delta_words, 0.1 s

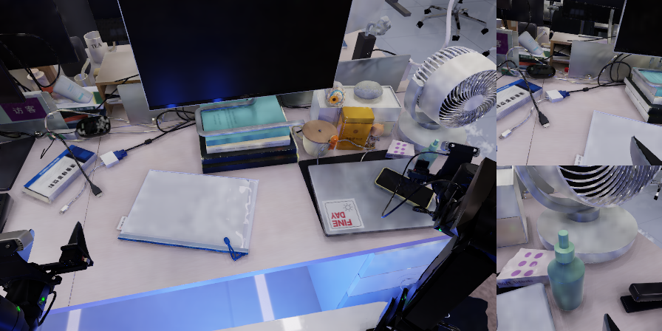R 486 607 548, 27 29 92, 96 1 -29, 68. L -353 509 296, -8 4 100, 98 -15 9, 88. Camera 714, 0 74 67, 100 0 0

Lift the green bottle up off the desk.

R right 5 down 1 away 13 tipaway 0 close 1
